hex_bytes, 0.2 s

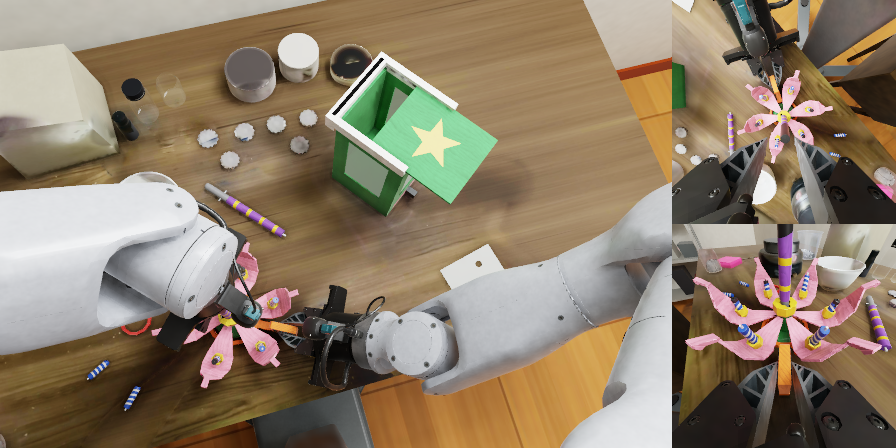R -45 838 77, -76 63 17, 22 0 98, 13. L -126 677 99, 1 100 0, -48 0 -88, 32. Camera 870, 4 96 28, 100 -4 0

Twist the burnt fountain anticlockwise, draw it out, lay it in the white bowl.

800800800800800800FFF8018098DB8067EC801A52
